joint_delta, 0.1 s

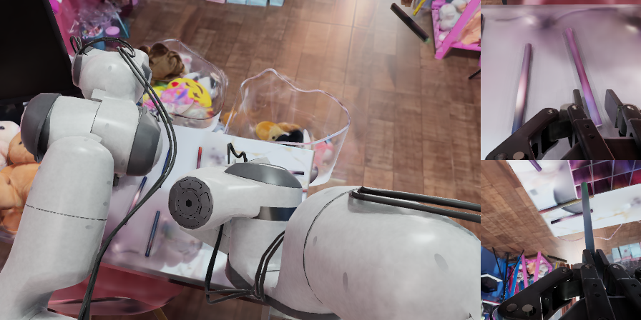R joints 20 -14 22 -150 -61 150 109, 419 38 232, 66 -10 -75, 25 96 9, 9. L joints 0 59 21 -73 -3 80 19, 479 429 30, -79 1 -62, 1 100 0, 29. Camera -89 -66 969, 60 15 -79, 24 -97 0

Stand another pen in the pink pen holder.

R486529512502447502559491 L500500500500500500501499
